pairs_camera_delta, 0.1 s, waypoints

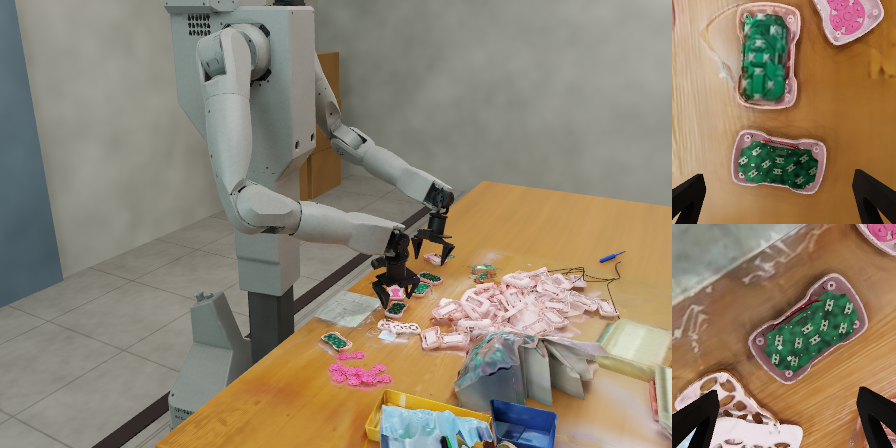R 181 229 1776, 6 88 47, 86 -28 42, 85. L 317 119 2002, -18 98 12, -85 -22 49, 90. Base. Camera 885, 0 -94 -34

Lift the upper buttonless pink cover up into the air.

R: position x=-9 y=+7 z=-21 rotation rx=+6.4 ry=+24.8 rz=+7.6 grip=-3 | L: position x=-13 y=-11 z=-22 rotation rx=-11.3 ry=-12.2 rz=+8.5 grip=-4 | base forward=+0 left=+0 turn_left=+0.0
